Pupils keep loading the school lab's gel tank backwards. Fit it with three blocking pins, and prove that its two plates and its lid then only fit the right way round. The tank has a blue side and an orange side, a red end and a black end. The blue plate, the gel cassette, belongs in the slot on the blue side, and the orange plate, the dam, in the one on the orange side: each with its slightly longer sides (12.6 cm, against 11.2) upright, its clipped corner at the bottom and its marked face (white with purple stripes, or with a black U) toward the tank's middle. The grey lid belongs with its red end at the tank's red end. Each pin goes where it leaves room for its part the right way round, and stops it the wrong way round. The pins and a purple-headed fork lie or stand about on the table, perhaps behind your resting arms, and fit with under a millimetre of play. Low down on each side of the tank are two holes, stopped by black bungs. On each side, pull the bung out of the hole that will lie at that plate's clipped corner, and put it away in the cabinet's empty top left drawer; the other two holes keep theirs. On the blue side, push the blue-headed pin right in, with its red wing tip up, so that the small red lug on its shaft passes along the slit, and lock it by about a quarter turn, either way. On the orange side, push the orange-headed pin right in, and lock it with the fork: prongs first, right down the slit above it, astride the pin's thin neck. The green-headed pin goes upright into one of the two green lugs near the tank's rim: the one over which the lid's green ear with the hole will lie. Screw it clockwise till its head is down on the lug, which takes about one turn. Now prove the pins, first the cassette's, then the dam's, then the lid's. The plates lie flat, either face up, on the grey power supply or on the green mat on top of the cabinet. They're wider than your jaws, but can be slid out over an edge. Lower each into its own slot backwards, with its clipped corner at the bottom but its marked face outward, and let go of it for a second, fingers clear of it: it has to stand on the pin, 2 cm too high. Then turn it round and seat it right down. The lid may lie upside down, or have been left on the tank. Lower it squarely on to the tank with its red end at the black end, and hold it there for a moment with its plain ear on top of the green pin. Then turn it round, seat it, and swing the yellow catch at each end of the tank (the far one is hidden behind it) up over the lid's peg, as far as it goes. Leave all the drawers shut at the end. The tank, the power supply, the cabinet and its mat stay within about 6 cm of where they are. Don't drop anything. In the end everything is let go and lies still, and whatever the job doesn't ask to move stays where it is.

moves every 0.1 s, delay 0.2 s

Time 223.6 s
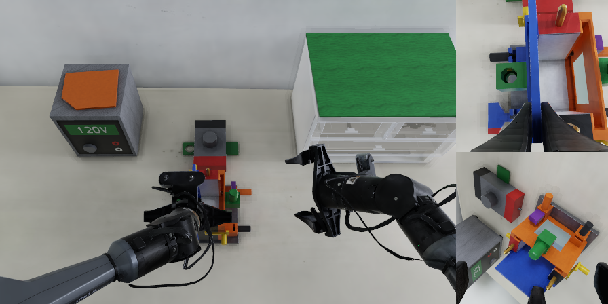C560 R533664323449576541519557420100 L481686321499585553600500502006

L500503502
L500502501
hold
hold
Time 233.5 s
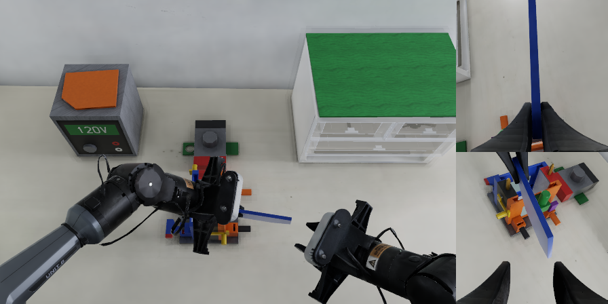C560 R532652297449570549550478584033 L507666312567574511482530406006

R498501499506494496500 L508499493501509496496
R497501500507494496500 L509500493501510497496
R497501502508494496500 L509500492501510497496
R497500503508494497500 L509500492501510496496
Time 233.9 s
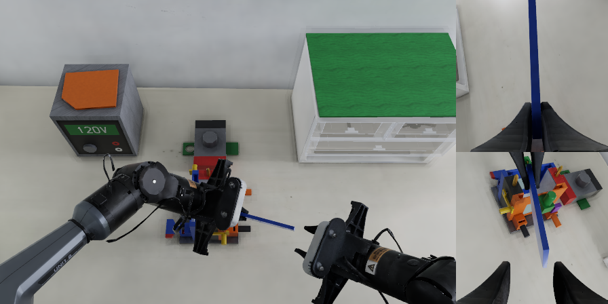C560 R531653295449571548543472586033 L509667311569572507474534409006

R498499504506496499500 L508496494501507496496
R499498503504498500500 L506494495500504497496
R498497503 L504493496499501497496
R499497503 L504493496499501497496
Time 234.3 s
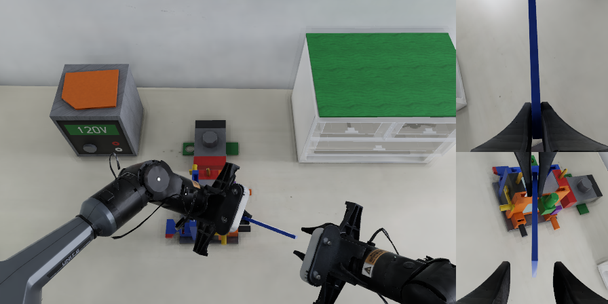C560 R530654295448571548536467587033 L510669310570572503467536413006

R499497503 L504493496499501497496
R499497502 L504493496499501497496
R500498501 L503494496
L502495498
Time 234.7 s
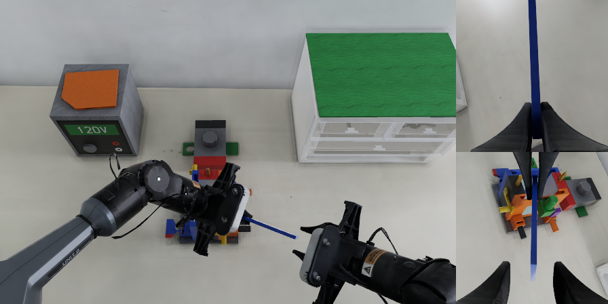C560 R530653296448570549536466587033 L510669310570571503467536412006

L501496499
L500497500
L500498500
L500498500
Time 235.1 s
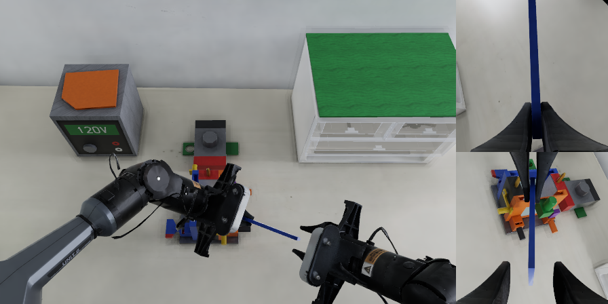C560 R530653296448569550537466587033 L511668309571570501467535412006

hold
hold
hold
hold
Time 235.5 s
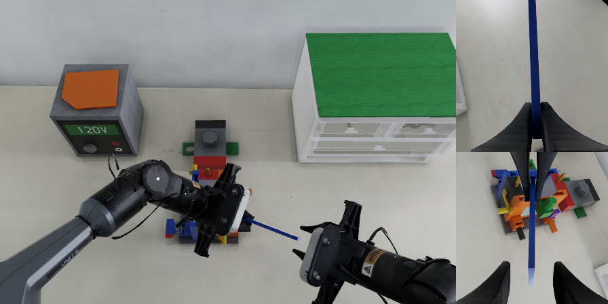C560 R530653296448569550537466586033 L511668309572570502467535412006

R495505504501500499500
R490509507
R491508507
R491510507
R492511507500501499500
R491512507
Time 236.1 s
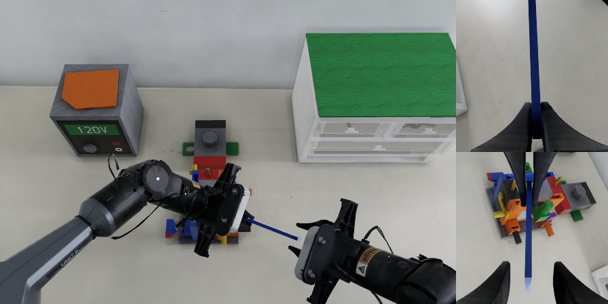C560 R528654298448568552538464585033 L511668309572570502467535412006

R494510505
R495508504
R495509504
R494509505
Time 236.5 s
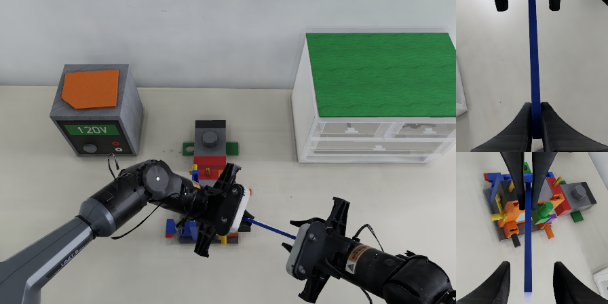C560 R526656299448568552539464585033 L511668309572570502467535412006

R493510505
R493510504
R495508503
R497505501
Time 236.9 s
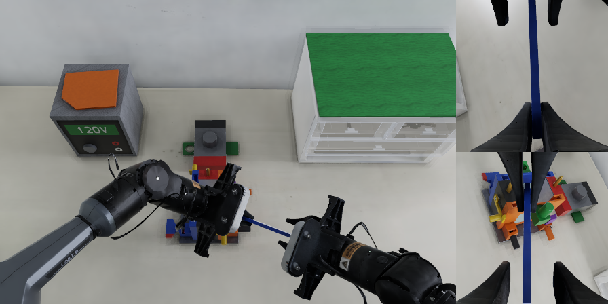C560 R525659301449568552538464585033 L511668309572570502467535412006

R498504500
R498503500
R499504500
R499504500
R499503500
R499502500
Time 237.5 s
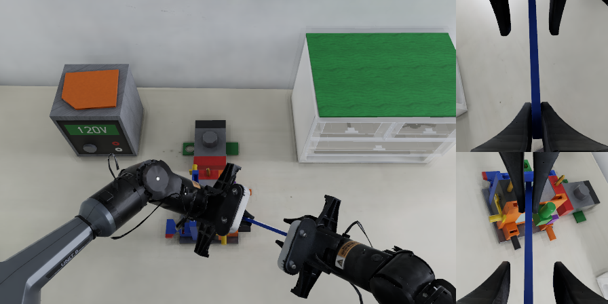C560 R524660302449568552538464585033 L511668309572570502467535412006

R499501500500499499467
R500500500500500499467
R500500500500500500483
R500499500500500500495
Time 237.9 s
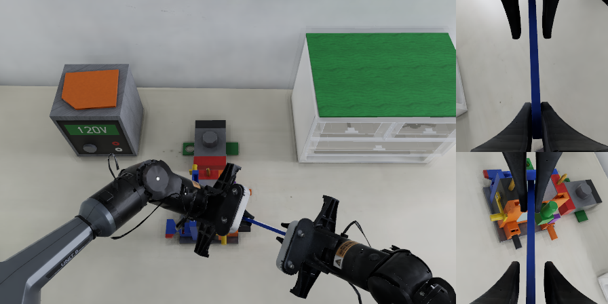C560 R524660301449569551537464586006 L511667309572570502467536413006

R500499500500500500495
R500499500500500500495
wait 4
L500500500499500500516
L500500500499500500516
L500500500500500500511
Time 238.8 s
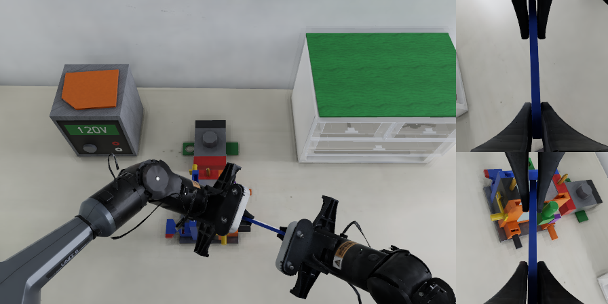C560 R524660301449569551537464586006 L511667309572570502467536413010

hold
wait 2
L491491500
L481482499
L472475501498498500508
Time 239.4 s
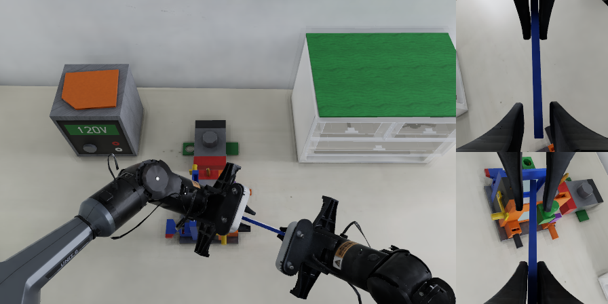C560 R524660301449569551537464586006 L511667309572570502468535412021

L467473502497496500508
L475482502497496501500
L478490504493492500513
L478495508490487498513
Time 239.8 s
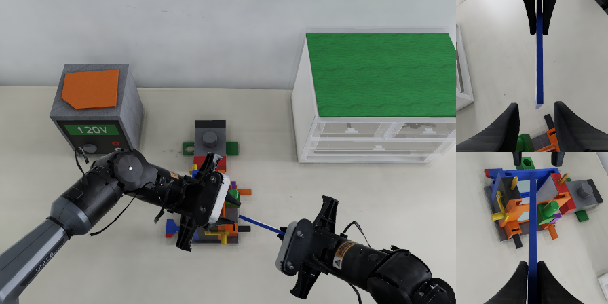C560 R524660301449569551537464586006 L501658310573568503472534410028

L477498510487484497516
L478500511486482496511
R494493508498505502495 L479503509485482495514
R488486515496510504495 L480504509484482495510
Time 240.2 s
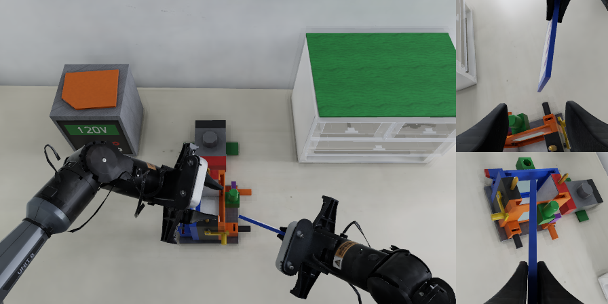C560 R524660301449569551537464586006 L494656314574567508488524404050

R481480522494515507495 L480504509484482495514
R478478524493518507495 L481504509485482495510
R486486516495513505495 L487504505489488496505
R486489515495514504495 L487504505489488496510
